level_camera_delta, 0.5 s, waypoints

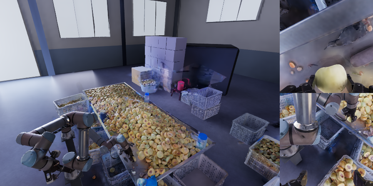R -512 900 662, 29 87 39, 93 -17 -32, 87. L -71 1255 1061, 41 91 -3, -10 8 99, 61. Camera 1685, 0 41 91, 100 0 0

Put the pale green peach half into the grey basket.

R499501500500499499501 L380390470456492504499
